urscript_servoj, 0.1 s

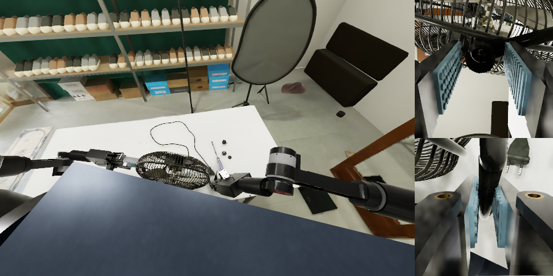R joints -28 63 -112 49 60 46, 316 28 94, 23 45 -87, 72 -68 -17, 10. L joints 62 11 -66 -5 -100 61, 300 375 157, 10 -99 0, -1 0 -100, 34. Torso joints 324. Base. Head 13 54. Camera 108 13 728, 56 13 -82, 23 -97 0
servoj([-0.4892, 1.1070, -1.9562, 0.8582, 1.0542, 0.7965]) # right
rq_move(226) # right
servoj([1.0898, 0.1940, -1.1559, -0.0921, -1.7456, 1.0661]) # left
rq_move(153) # left
set_torso([0.324])
set_base([0.000, 0.000, 0.0000])
set_head([0.2306, 0.9495])

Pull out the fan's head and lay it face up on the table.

rq_move(255) # right
servoj([1.0888, 0.1914, -1.1602, -0.0937, -1.7454, 1.0641]) # left
rq_move(255) # left
set_base([0.000, 0.000, -0.0003])
